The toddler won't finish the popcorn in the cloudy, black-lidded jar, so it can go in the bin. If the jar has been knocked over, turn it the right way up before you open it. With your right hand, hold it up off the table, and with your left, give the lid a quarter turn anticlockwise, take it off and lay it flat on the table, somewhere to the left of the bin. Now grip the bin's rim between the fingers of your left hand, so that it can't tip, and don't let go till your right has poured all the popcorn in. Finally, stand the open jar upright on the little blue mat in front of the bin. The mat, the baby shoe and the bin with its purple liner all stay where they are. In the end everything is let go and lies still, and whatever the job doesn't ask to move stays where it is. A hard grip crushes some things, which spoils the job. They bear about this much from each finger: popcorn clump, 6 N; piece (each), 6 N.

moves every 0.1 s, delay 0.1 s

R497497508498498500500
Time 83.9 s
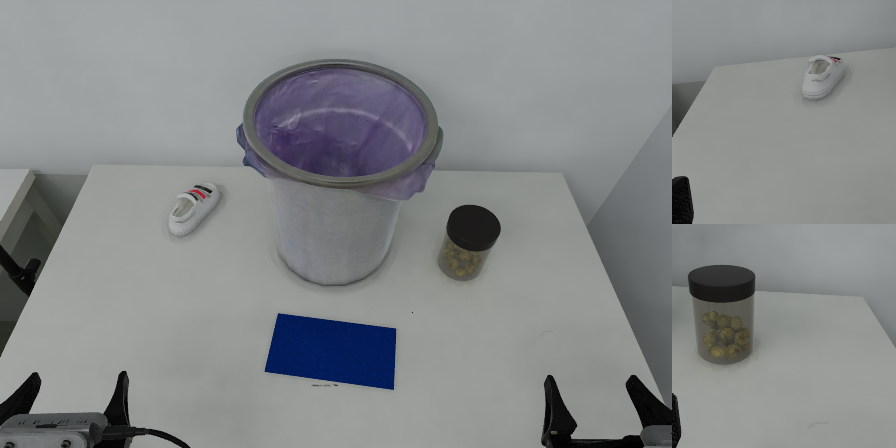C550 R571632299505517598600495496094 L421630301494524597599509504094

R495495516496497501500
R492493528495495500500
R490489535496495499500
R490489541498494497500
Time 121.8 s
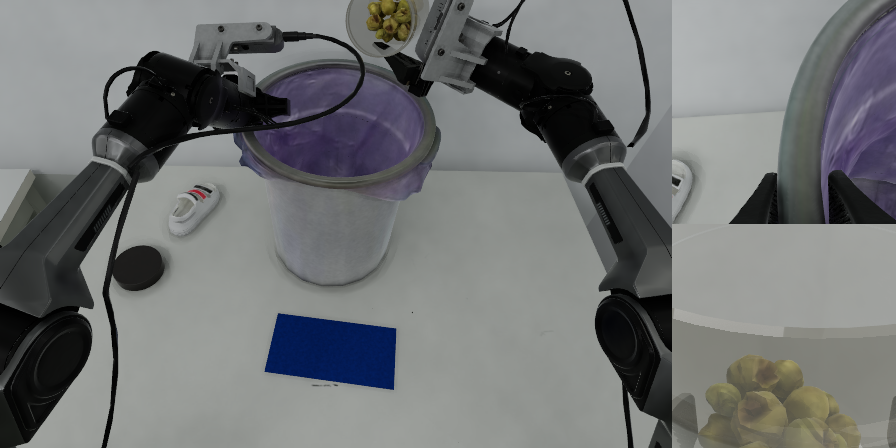C550 R513568393428494569524405517080 L465602386514569571599491490023

R499501500533504468490
R500501500531504471490
R500500500530503472490
R499500500529503472490
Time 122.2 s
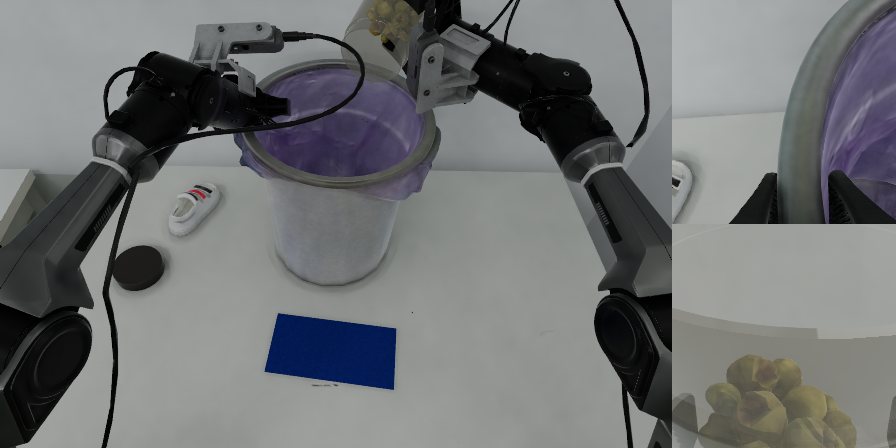C550 R513568393428494569488403480080 L465602386514569571599490489023

R500500500529503473490
R501500500529504472490
R501499500530504472490
R501499500530504472490
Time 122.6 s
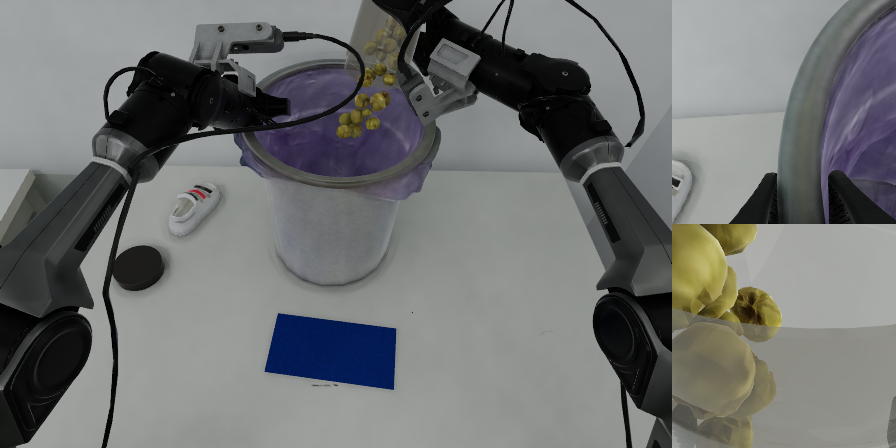C550 R512568393427495568460422452080 L465602386514569571599490489023

R501499500528504473490
R502500500527504475490
R502500501521503480490
R502500501517503484490
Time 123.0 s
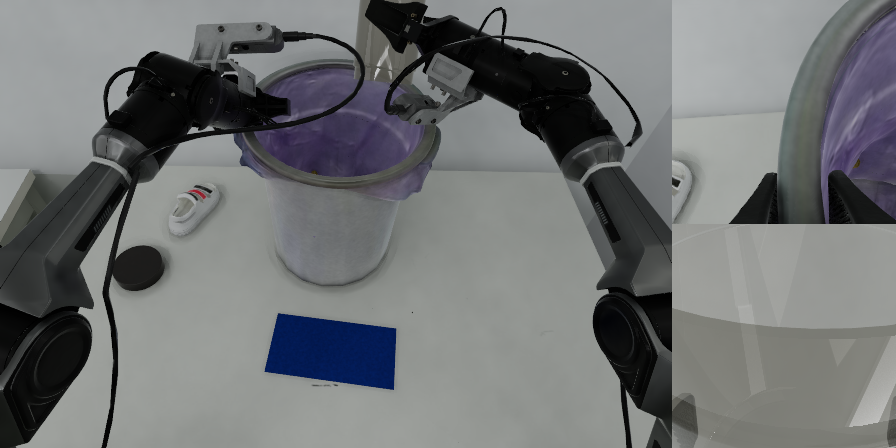C550 R512568393427495568441454433080 L465602386514569571599490489023

R502500501509502491490
R502500501505501495490
R502500501502501498490
R502499501
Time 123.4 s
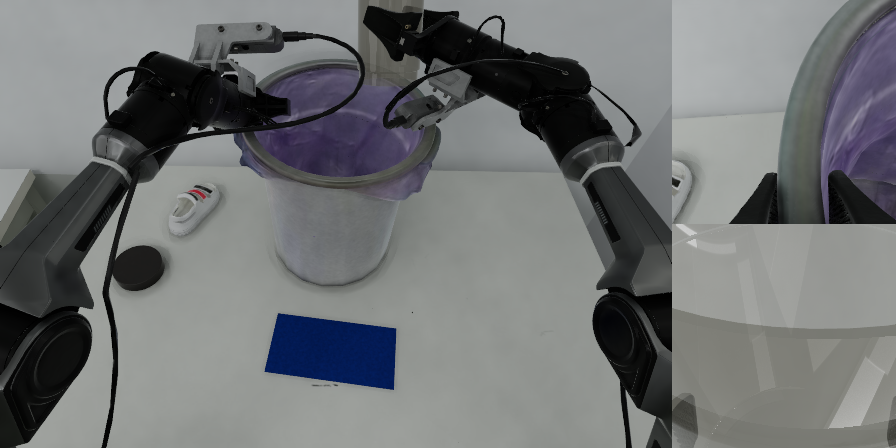C550 R512568393427495568437467430080 L465602386514569571599490489023

R502500501
R502500501
R502500501
R502500501
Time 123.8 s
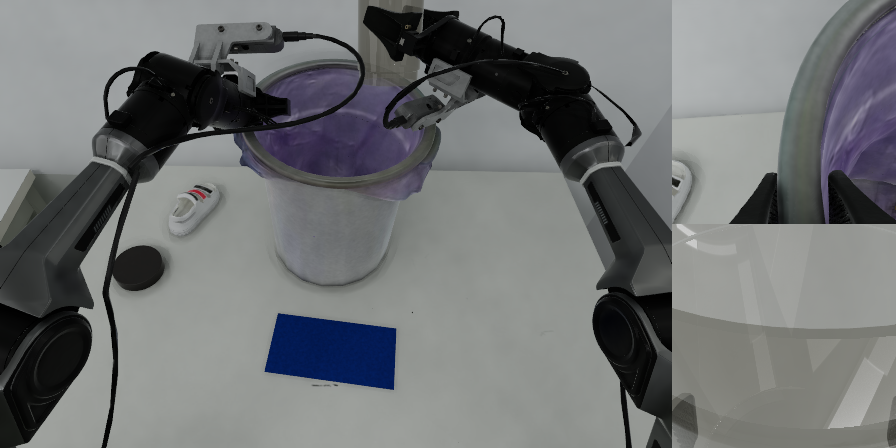C550 R512568393427495568437468430080 L465602386514569571599490489023

R502500501
R502500501
R502500501
hold
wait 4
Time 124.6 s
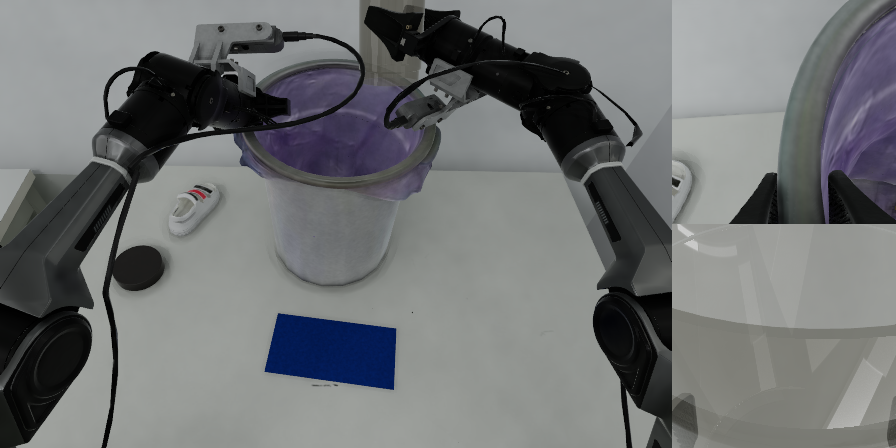C550 R513568393427495568436469430080 L465602386514569571599490489023

R500500500491499509490 L500500500500500500538
R500500500482498518490 L500500500500500500538
R500500500467496532490 L500500500500500500530
R500500500456494542490 L500497501501500500510
R500499500450493548490 L499491496
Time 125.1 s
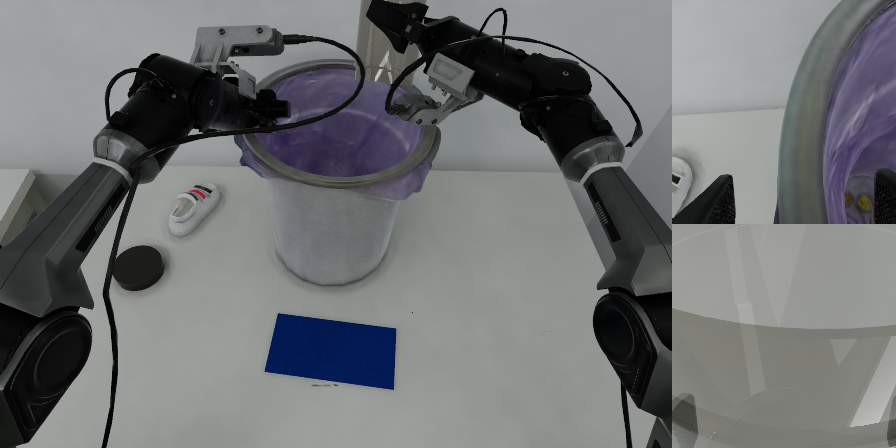C550 R513568393427495568446443438080 L465603386514569571599491490059

R500499499447493551490 L498485492
R499498499448493550490 L497475485
R499499499450494549490 L497466479
R500497489465495534490 L497460476502500499535
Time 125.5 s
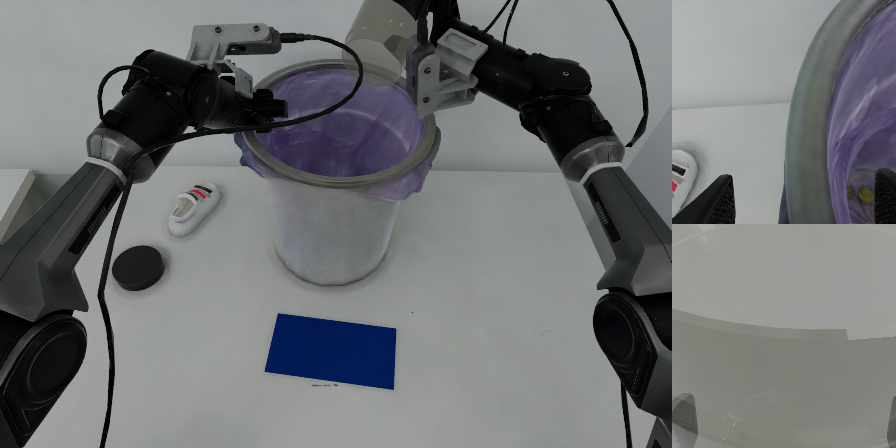C550 R513569393427495569491402483080 L464601383513570570599491490059

R501495480480497520490 L499458475502500499535
R498490467490497511490 L500464479502501500521
R496487459492496509490 L501472483
R493488455492495509490 L502483490
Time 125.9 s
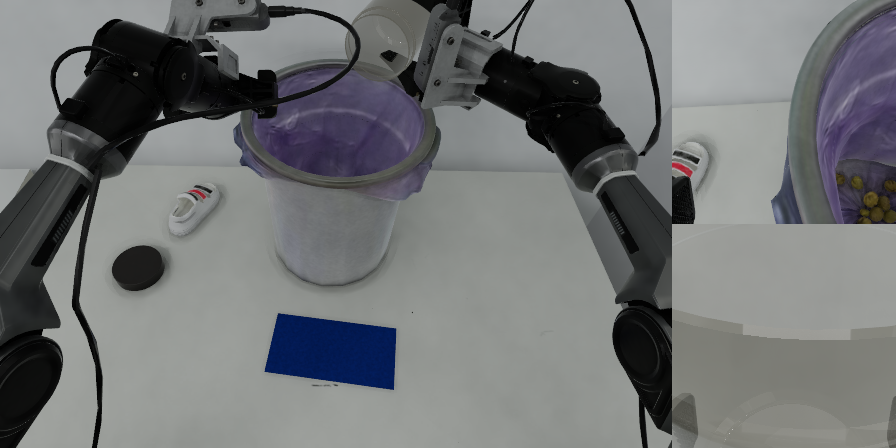C550 R514568387428496569513401507080 L462590377513570571599491491093

R491492454491494510490 L503490495
R488497454490494510490 L503493498
R487502454489493510490 L503494499
R487506454489493510490 L504493499
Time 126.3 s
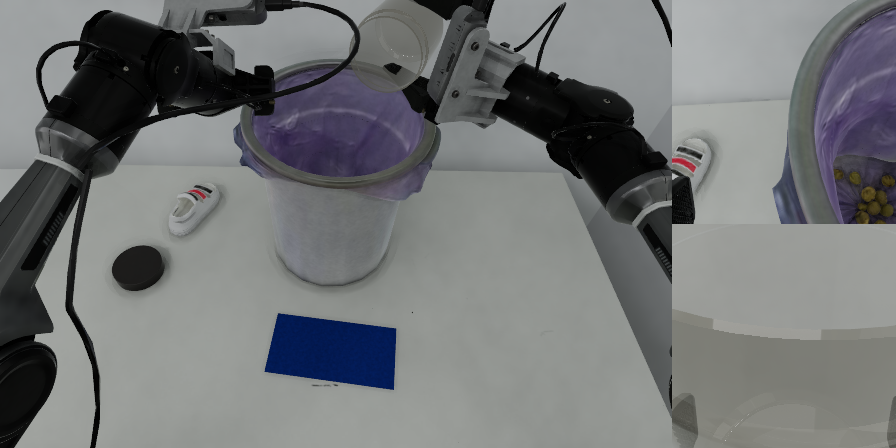C550 R513564373427495568520403515080 L462588375513570570599491491093

R488509456488493511490 L504493499
R487513457487493511490 L503494499
R487516458487493511490 L502497499
R488520460486493510490
